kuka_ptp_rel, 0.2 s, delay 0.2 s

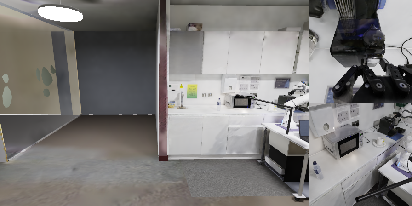R joints 35 -54 -66 -133 -37 141 -17, -321 -470 272, 3 -68 -74, 100 5 -1, 39. Camera 2028 2629 789, 2 -98 -21, -100 -2 0

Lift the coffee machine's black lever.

PTP_REL {A1 5.91, A2 5.41, A3 -2.70, A4 8.02, A5 2.37, A6 -7.59, A7 -0.23}
GRIP(0.4)
